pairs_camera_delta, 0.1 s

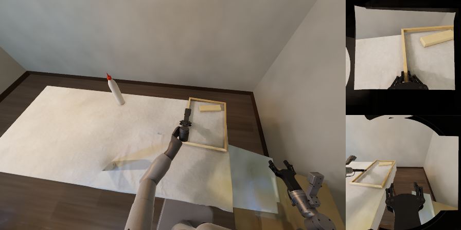R 545 247 703, -1 -67 75, 100 2 3, 72. L 104 47 1069, 16 -28 95, 98 16 -11, 12. Camera 942, -1 -55 -84

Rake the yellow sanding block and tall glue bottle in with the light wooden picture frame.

L: position x=-25 y=+15 z=-7 rotation rx=+0.0 ry=+0.2 rz=+0.3 grip=-12
